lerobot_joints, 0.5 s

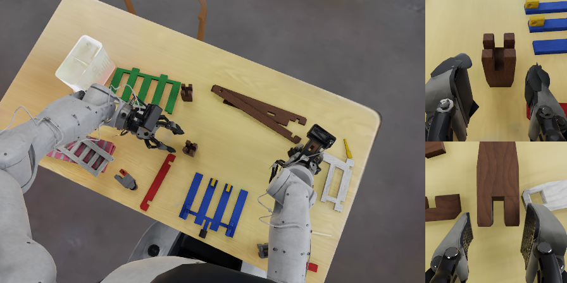R joints -80 -95 74 -88 -97 31 47, 489 -156 22, 68 -18 -71, -25 -97 0, 47. L joints 43 -42 -11 -52 94 -43 72, 353 219 73, 1 -97 -25, -100 0 -3, 46. Camera 204 42 920, 22 9 -97, 39 -92 0
{"right_j1.pos": -79.8, "right_j2.pos": -95.5, "right_j3.pos": 74.4, "right_j4.pos": -88.3, "right_j5.pos": -96.8, "right_j6.pos": 31.1, "right_j7.pos": 47.0, "right_grip.pos": 39, "left_j1.pos": 43.3, "left_j2.pos": -41.8, "left_j3.pos": -10.5, "left_j4.pos": -52.4, "left_j5.pos": 93.9, "left_j6.pos": -43.2, "left_j7.pos": 72.1, "left_grip.pos": 38}

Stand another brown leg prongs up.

{"right_j1.pos": -79.9, "right_j2.pos": -95.2, "right_j3.pos": 74.4, "right_j4.pos": -88.5, "right_j5.pos": -96.4, "right_j6.pos": 30.7, "right_j7.pos": 46.5, "right_grip.pos": 0, "left_j1.pos": 43.3, "left_j2.pos": -41.8, "left_j3.pos": -10.5, "left_j4.pos": -52.4, "left_j5.pos": 93.9, "left_j6.pos": -43.2, "left_j7.pos": 72.1, "left_grip.pos": 39}
